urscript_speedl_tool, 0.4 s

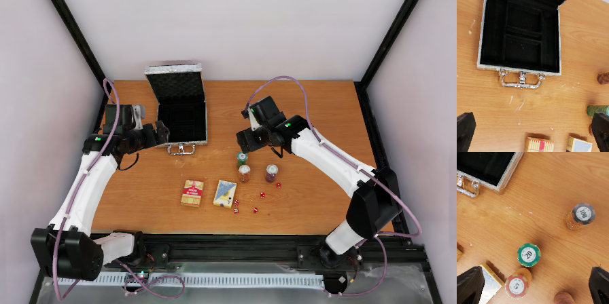R 59 767 508, -33 81 48, 88 8 47, 79. L -248 742 500, 25 75 62, 92 -37 8, 89. Camera 965, -2 86 51, 100 2 0

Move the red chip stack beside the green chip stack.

speedl(in_tool([-0.084, -0.050, 0.036, 0.07, -0.25, -0.24]), a=5) # right
rq_move(53) # right
speedl(in_tool([0.000, 0.000, 0.000, 0.00, 0.00, 0.00]), a=5) # left
rq_move(0) # left
